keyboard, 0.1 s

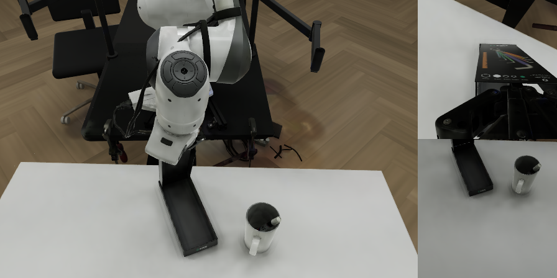R -78 589 506, -12 93 35, 92 -2 39, 0. Camera 827, 0 73 68, 100 0 0

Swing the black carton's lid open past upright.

> a5 r1 w14 i1
